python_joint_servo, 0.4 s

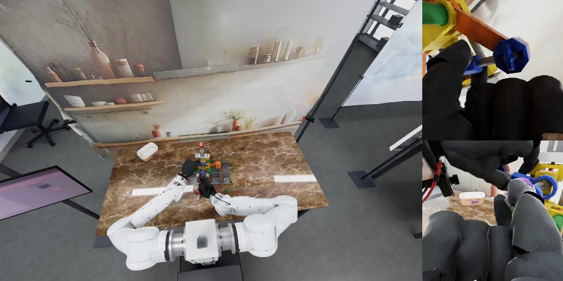R joints -53 -41 5 -128 135 -45 -21, 390 -7 252, 97 3 26, -16 -73 67, 9, tips 17 -134 201, 20 -151 184, -24 -127 100, -12 -128 91, 9 -120 81. L joints 65 -47 -35 -111 74 22 4, 488 24 256, 54 -46 -70, 70 -21 68, 14, tips -16 131 200, -10 147 189, -28 125 101, -16 123 93, 2 118 87. Camera -116 -40 1262, 62 -4 -79, -9 -100 -2
right.servo_j([-0.922, -0.722, 0.094, -2.237, 2.356, -0.785, -0.371])
right.gripper.move(0.009)
right.move_thumb(0.017, -0.134, 0.201)
right.move_index(0.020, -0.151, 0.184)
right.move_middle(-0.024, -0.127, 0.100)
right.move_ring(-0.012, -0.128, 0.091)
right.move_little(0.009, -0.120, 0.081)
left.servo_j([1.138, -0.821, -0.607, -1.938, 1.297, 0.382, 0.062])
left.gripper.move(0.014)
left.move_thumb(-0.016, 0.131, 0.200)
left.move_index(-0.010, 0.147, 0.189)
left.move_middle(-0.028, 0.125, 0.101)
left.move_ring(-0.016, 0.123, 0.093)
left.move_little(0.002, 0.118, 0.087)

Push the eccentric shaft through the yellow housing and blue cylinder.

right.servo_j([-0.914, -0.729, 0.114, -2.208, 2.380, -0.757, -0.367])
right.gripper.move(0.000)
right.move_thumb(0.016, -0.134, 0.202)
left.gripper.move(0.000)
left.move_thumb(-0.017, 0.132, 0.200)
